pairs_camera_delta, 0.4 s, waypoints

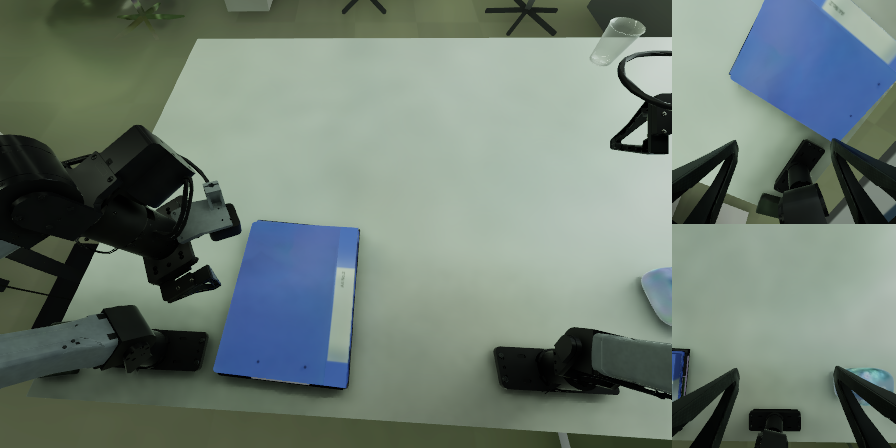R 439 -113 396, 3 1 100, 100 1 -3, 98. L -213 53 468, 22 37 90, 47 77 -43, 98. Camera 618, -2 -47 -88

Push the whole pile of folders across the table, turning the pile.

L: position x=-13 y=+117 z=+16 rotation rx=-0.9 ry=+8.9 rz=+32.5
